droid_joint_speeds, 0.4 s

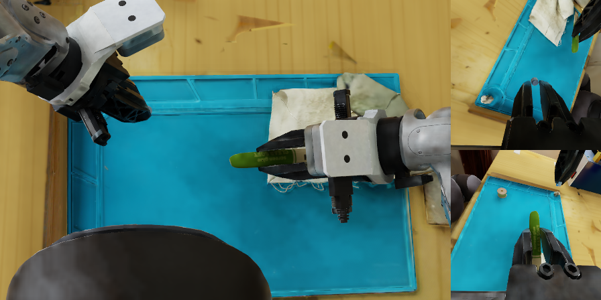R joints -12 -49 14 3 15 -15 72, 207 -109 73, 3 84 -54, 97 9 20, 13. L joints -60 38 -38 -4 -55 82 -29, 252 13 85, -6 -58 -81, -85 -40 35, 10. Camera 2 0 853, 26 -8 -96, -1 -100 8

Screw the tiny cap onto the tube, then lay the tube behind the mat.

[-0.30, 0.25, 0.08, 0.43, -0.03, -0.35, 0.02, 1.00, 0.40, 0.04, 0.59, 0.02, -0.86, 0.03, 0.78, 1.00]
